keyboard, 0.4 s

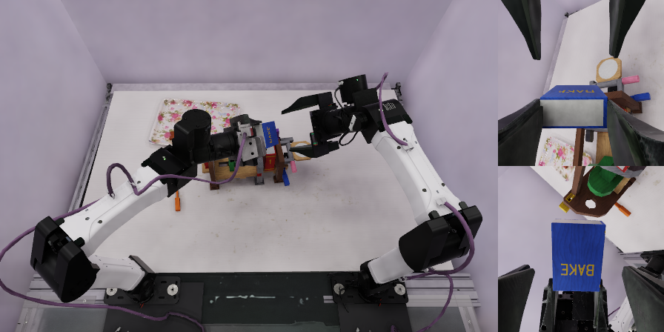R 111 656 514, -59 70 41, 22 62 -75, 86. L 31 642 482, 91 17 38, 20 61 -77, 62. Camera 952, 0 85 53, 100 0 0

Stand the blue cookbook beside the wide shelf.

R> d31 r5 w18 i3 q1 j3 L> a4 w8 k6 j6 x42
